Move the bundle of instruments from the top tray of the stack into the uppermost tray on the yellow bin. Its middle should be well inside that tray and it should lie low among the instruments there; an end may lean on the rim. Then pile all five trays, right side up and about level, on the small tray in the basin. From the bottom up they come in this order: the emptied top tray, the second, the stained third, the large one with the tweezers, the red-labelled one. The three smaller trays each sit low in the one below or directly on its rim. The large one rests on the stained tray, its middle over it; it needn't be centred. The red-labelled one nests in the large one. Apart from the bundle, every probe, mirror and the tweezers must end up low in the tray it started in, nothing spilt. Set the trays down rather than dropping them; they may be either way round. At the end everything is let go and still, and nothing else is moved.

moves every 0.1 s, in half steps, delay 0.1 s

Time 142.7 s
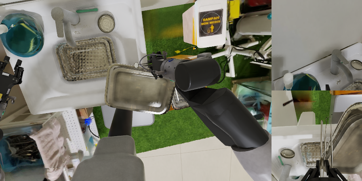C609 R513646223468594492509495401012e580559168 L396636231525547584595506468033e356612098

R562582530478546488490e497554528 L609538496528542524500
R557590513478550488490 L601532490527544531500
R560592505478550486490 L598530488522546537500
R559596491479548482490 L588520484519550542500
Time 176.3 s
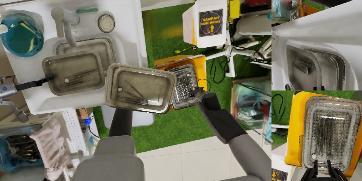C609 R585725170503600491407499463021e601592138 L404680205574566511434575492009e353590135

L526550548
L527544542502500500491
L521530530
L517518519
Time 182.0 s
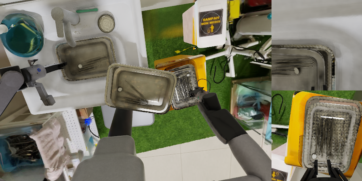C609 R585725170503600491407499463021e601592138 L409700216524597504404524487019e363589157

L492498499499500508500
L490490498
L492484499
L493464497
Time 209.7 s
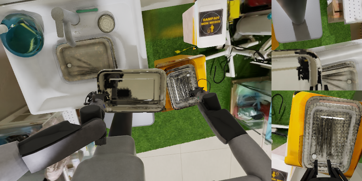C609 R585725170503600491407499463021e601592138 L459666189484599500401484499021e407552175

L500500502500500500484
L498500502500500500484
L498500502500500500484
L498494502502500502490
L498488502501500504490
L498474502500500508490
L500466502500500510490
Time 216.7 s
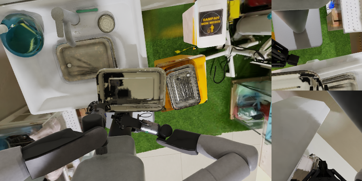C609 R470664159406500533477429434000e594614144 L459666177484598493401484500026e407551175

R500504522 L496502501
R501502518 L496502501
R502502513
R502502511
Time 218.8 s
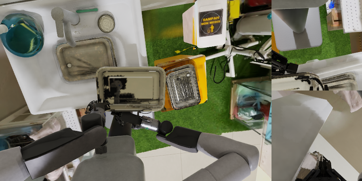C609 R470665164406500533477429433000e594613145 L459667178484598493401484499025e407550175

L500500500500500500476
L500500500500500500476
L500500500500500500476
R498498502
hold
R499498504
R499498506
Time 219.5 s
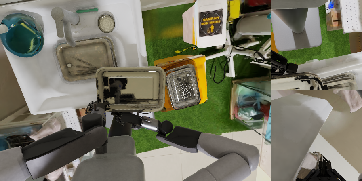C609 R470665164406500533477429434000e594613145 L459667178483598493401483499024e407550175

R499498506
R499498506
R499498506
R499498506
R499498504
R499498504
R499498504
R499498504
R499498504
R499498504
R499498504
R499498504
R499498504
R500498500
R499498496
R499496496500504500500
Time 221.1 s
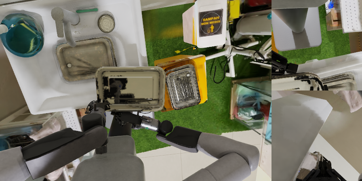C609 R470665164405500533477429434000e594613145 L458667178483598494401483499024e407550175

R499492496500508502500
R498492500500510502500
R496494501500508502500
R495494503
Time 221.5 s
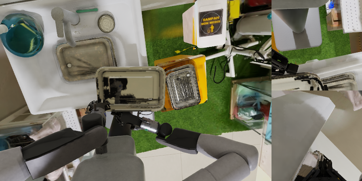C609 R470664164407501538473429435000e594614144 L459667178483598493401483499024e407550175

R497494506
R499494508
R498494510
R498494510
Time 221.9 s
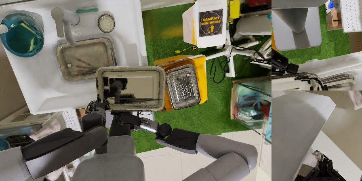C609 R470664164408501538473428436000e594614144 L459667178483598494401483499024e407550175

R499494508
R499494508
R499494508
R499494508
R499494508
R499494508
R499494508
R499494508
R499494508
R499494508
R499494508
R499494508
R499496508 L500498498
R498498510 L501498496
R500500510 L501494496
R500502510 L501492494498500502490
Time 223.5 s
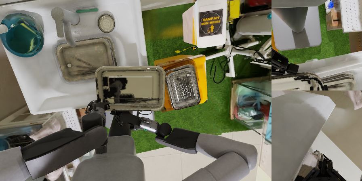C609 R469664164407500538473428435000e594615144 L458666178483598494402483499024e407550175

R500504508 L503490494
R502506509 L505488495500502502490
R502508509 L505488495500502502490
R502508509 L505488495
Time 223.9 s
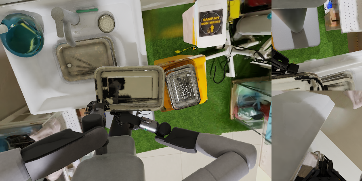C609 R469664165407499538474429435000e593615145 L458665178481598494402481499024e408549174

R502508509 L505492495
R505506507 L505496495e511492498
R505506507 L505498495e511494498
R503506507 L505498497
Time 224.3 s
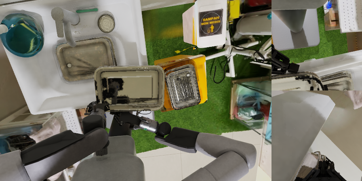C609 R469664165407499538474429435000e593615145 L458664178480598494402480499024e408548174

R503506507 L503498496
R503506507 L503498494
R503504507 L503498494
R503504507 L503498496
R503504507 L503498496
R503504507 L503498496
R503504507 L503498496
R503504507 L503500496
R503504507 L503500496
R501504504 L503496496498500502490
R502502502 L504492499497500504490
R502502502 L504484501499500506490
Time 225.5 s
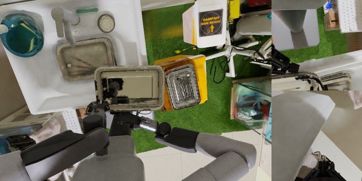C609 R469664165407499538474429435000e593615145 L458663178480598493402480499024e409547173

R502504502 L506476501500502508490
R502504502 L508464501500502512490
R502504502 L509456504499502514490
R502504502 L507450505501502514490e543460476
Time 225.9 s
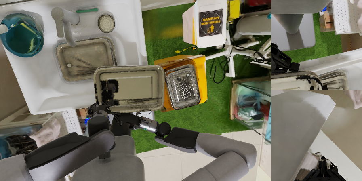C609 R469664165408499538474429435000e593615145 L459658177472596492404472499023e413545173

R500506498 L506448511503500515490e546456470
R501506496 L493458515506500513490
R501506496 L487470514506502509490
R501504496 L478482510503500505479
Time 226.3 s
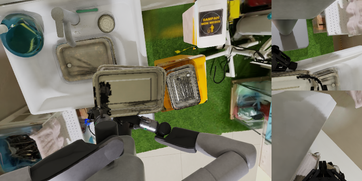C609 R469664166408499539473429435000e593615145 L458650177464593492407464500021e420539169

R501504496 L472490507502500500480e499472475
R501506496 L472494507502500500480e501472474
R501506496 L474492509
R501504496 L486496508
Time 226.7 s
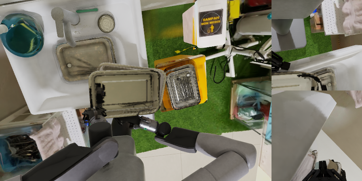C609 R469664166408499539473429435000e593615145 L454649177463593492407463500019e419536165

R501504496 L495496507
R501504496 L499496508
R501504496 L499496508
R501504496 L499496508
R501504496 L499496508
R501504496 L499496508
R500504498 L499498506
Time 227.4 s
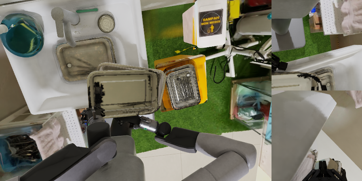C609 R469664166408499539473429435000e593615145 L453648178463592492407463500019e419535165

hold
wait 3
R503500493
R508500487500498500500
R525500476500494500500 L503502505502502500490
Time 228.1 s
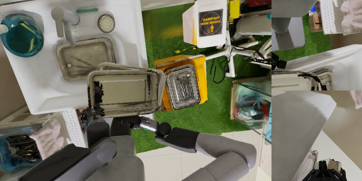C609 R470665165408500538473429435000e594614144 L453648178463592493407462500019e419535165

R538498469500492500500 L507504507504504501490
R559502468498494498500 L512506510506508501490e521494496
R571502468498496498500 L516508513506512499490e523496496
R578502472 L519506508506508499490
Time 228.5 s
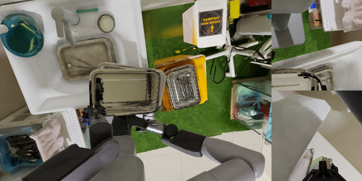C609 R478664159406499533477429433000e597608141 L454649180462593497407462502018e421535164

R584504477500500498500 L523504498
R566506484 L530502493
R549508489 L530502493
R523502494 L530502491500502500490
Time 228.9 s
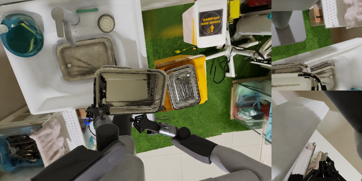C609 R492664154405499532478429433000e601600136 L458649181462593500407462503018e425535164

R509502498 L530502491
L520502493
L507502495
L486500499
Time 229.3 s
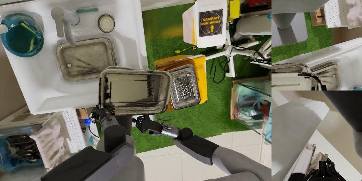C609 R494665154405500533477429433000e601598135 L462649180462593501407462503018e428535165

L473498503500502502490
L469498502
L476498500
L486500497
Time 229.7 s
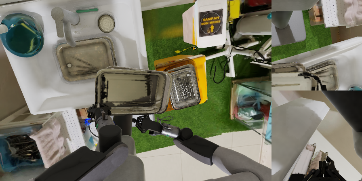C609 R494665154406500533477429433000e601598135 L458649181462592501408462504018e425534164

L492500499
hold
hold
hold
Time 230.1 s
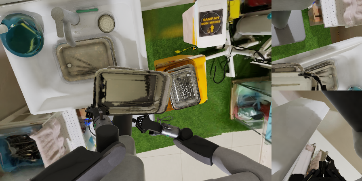C609 R494664154406500533477429433000e601598135 L457649181462592501408462504018e424534164

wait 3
L500514498501500496490
L500528498502500490490
L500536498503500486490
L500538498503500486490
L500530498500498490490e467528524
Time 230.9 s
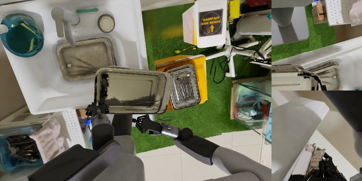C609 R494664154406500533477429433000e601598135 L457654181468595503405468504018e421535165

L501522496499498494490e467530526
L501512496
L503506496
L502502498500500498514
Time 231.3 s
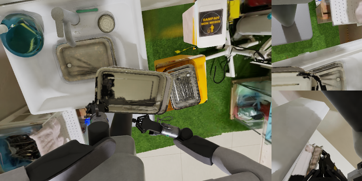C609 R494664154406500533477429433000e601598135 L457658181472596503404471503017e417539168

L504502499500500498511
L502502498500500500509
hold
L504500501
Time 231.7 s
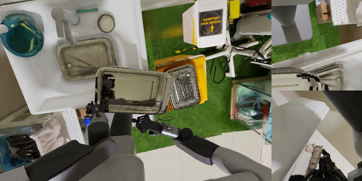C609 R494664154406500533477429433000e601598135 L457658181472596503404472503027e417539169

L504500503
L504500503
L504500503
L504500503
L504500503
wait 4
L500500508499500496500
L501500516499502494500
L500502531497502483500
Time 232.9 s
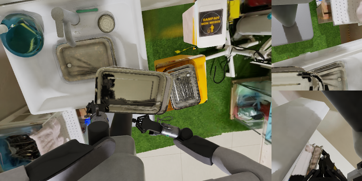C609 R494664154406500533477429433000e601598135 L457658181473596503404473504027e417539169

L501504539495504475500e423528508
L500508543493504460500e381546504
L505512538490506445500
L503512527487504441500
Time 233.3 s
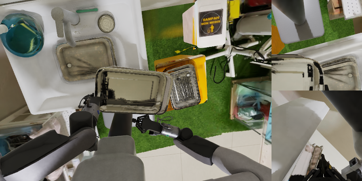C609 R494664154406500533477429433000e601598135 L458659189491600502401490509027e403544170

L504512523486502443500
L506512511490500445500e384600468
L507512503492496446500e395606462
L511510494490496453500
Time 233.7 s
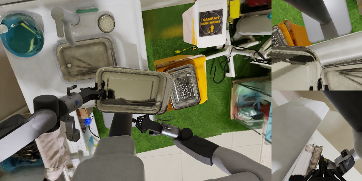C609 R494664154406500533477429433000e601598135 L461661194536593494408536513027e377561164

L507510495492496464500
L504506499495498481500
L498504498497498493500
L500498500500500498472
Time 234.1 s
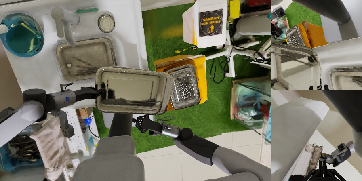C609 R494664154406500533477429433000e601598135 L462663194554584491417555509027e368571160

L498500500500500498472
L500500498500500500484
L500498498498500500491
L502496498500500498491
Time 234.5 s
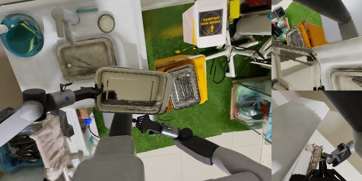C609 R494664154406500533477429433000e601598135 L462663194554583491417555509010e367572159

L502496500500500498491
L502492500
L502490500499500496491
L500482500500500492491e486508485
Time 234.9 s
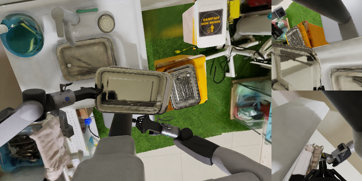C609 R494664154406500533477429433000e601598135 L462663193555583491417555509010e367572159

L500476502502498490491
L502478502502498490491
L502482498501500492491
L502488498
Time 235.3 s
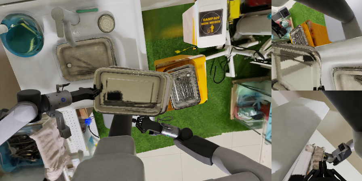C609 R494664154406500533477429433000e601598135 L461660194559581492420559509010e365573157

L502492498
L504492499
L504492499
L504494499
L504494501
L502494500
L504494501
L504494499
L504494501
L504494501
L504494501
L502494500
L498492500
L490490500
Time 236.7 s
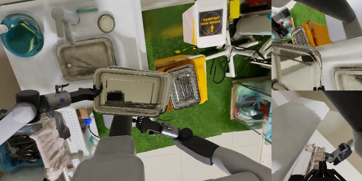C609 R494664154406500533477429433000e601598135 L461659194560580492421560509010e364573155

L467490502501498496491
L446490504503496494491
L418496505501490496491
L402498504501488496491
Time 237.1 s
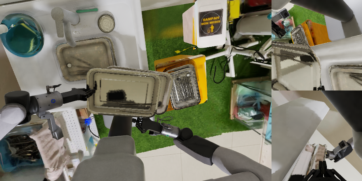C609 R494664154406500533477429433000e601598135 L453658194561579493422561509010e360575149

L387502505501486494491
L381502506499484494491
L379504506499482496491
L379506506499482496491
